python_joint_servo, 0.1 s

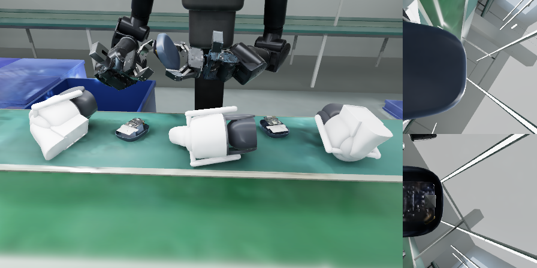R joints 29 -18 -11 -111 -58 22 78, 277 -173 304, 29 82 49, 85 2 -53, 107. L joints 12 7 -30 -117 30 31 -43, 269 -152 288, 13 -98 16, -84 -2 55, 100. Camera 1089 -19 512, -85 -1 -52, -2 100 2
right.servo_j([0.503, -0.320, -0.192, -1.941, -1.017, 0.392, 1.361])
right.gripper.move(0.107)
left.servo_j([0.213, 0.128, -0.523, -2.048, 0.531, 0.548, -0.758])
left.gripper.move(0.100)

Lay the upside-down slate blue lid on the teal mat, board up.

right.servo_j([0.502, -0.319, -0.188, -1.945, -1.019, 0.393, 1.353])
left.servo_j([0.213, 0.129, -0.524, -2.048, 0.531, 0.546, -0.758])
left.gripper.move(0.083)
